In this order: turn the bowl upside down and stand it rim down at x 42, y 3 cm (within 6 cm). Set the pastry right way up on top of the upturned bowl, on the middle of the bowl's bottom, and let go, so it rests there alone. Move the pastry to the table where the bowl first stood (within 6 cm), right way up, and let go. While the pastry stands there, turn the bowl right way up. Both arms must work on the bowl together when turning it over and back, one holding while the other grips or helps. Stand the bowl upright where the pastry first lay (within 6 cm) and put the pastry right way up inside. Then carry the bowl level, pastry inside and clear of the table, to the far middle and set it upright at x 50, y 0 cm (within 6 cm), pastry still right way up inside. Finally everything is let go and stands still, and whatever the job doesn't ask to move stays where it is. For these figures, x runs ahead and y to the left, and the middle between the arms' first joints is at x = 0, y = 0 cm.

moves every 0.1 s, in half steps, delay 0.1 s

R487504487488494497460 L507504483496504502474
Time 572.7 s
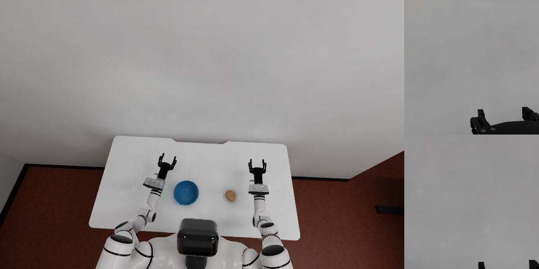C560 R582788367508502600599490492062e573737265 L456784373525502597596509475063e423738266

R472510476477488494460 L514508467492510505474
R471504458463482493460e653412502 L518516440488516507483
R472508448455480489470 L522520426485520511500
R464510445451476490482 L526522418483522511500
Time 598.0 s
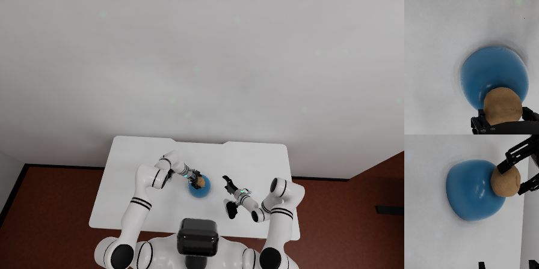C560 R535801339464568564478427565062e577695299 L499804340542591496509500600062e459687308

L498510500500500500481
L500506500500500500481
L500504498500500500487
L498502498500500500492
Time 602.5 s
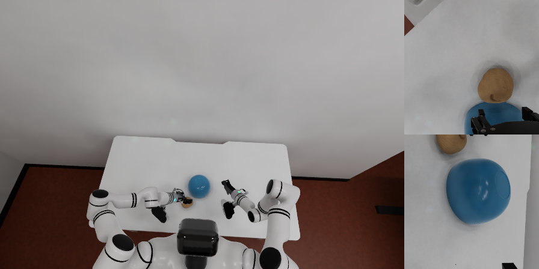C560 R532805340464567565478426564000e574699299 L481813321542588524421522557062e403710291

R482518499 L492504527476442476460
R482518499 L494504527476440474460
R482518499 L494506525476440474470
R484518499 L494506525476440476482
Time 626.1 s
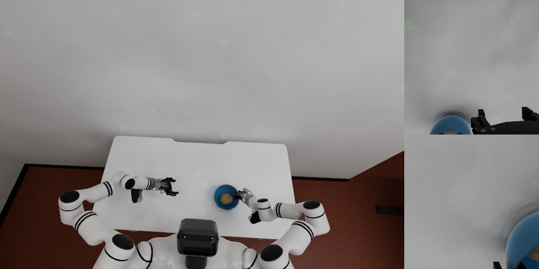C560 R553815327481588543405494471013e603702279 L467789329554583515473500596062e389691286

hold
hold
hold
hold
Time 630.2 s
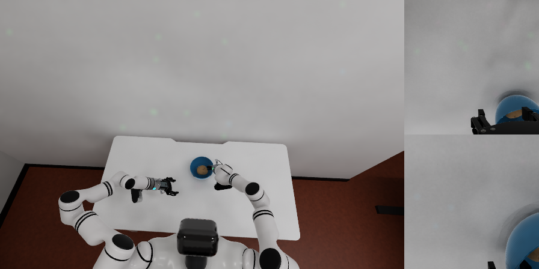C560 R519815369488588545401493488036e555708299 L467789329554583515473500596062e389691286

R514460493
R519448490
R545442485502500498526
R567442481502500498526
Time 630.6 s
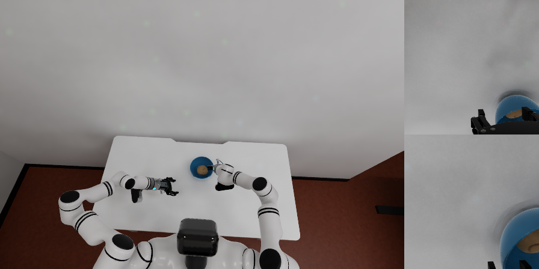C560 R520807365488588545401492488041e562699301 L467789329554583515473500596062e389691286

R588444475502498496516
R596444473
R584456476
R567466483e562474475
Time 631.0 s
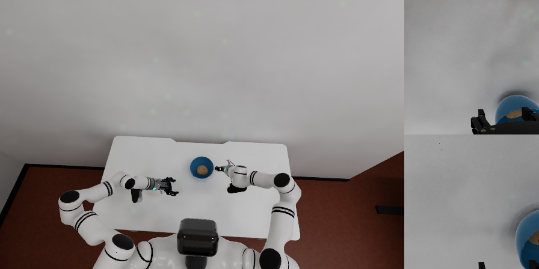C560 R534796360488588545401493486061e577688300 L467789329554583515473500596062e389691286

R537484491e537492483
R518498497
hold
hold
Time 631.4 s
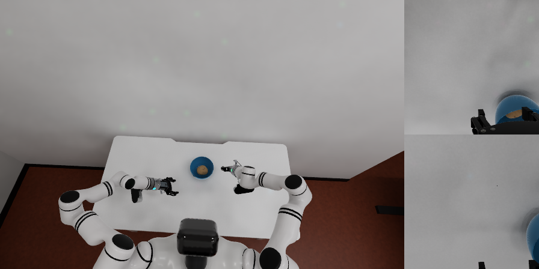C560 R541793358489588546401494487061e584685298 L467789329554583515473500596062e389691286

hold
hold
hold
hold
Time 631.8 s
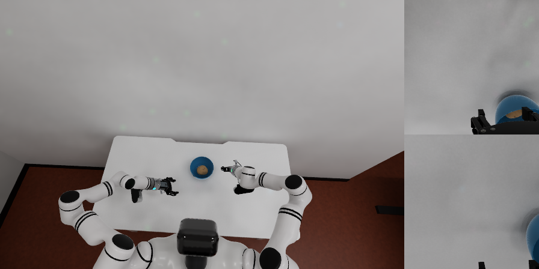C560 R541793358489588546401494487061e584685298 L467789329554583515473500596062e389691286

hold
hold
hold
hold
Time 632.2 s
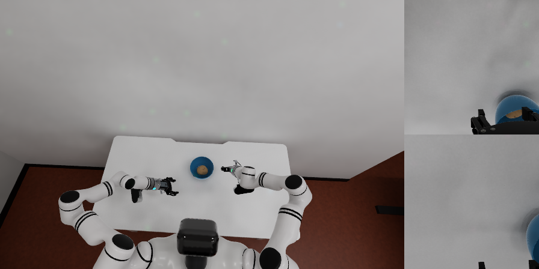C560 R541793358489588546401494487061e584685298 L467789329554583515473500596062e389691286

hold
hold
hold
hold
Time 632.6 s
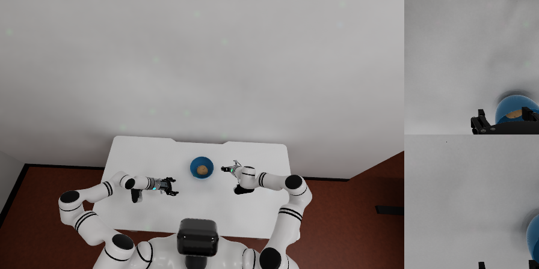C560 R541793358489588546401494487061e584685298 L467789329554583515473500596062e389691286

done
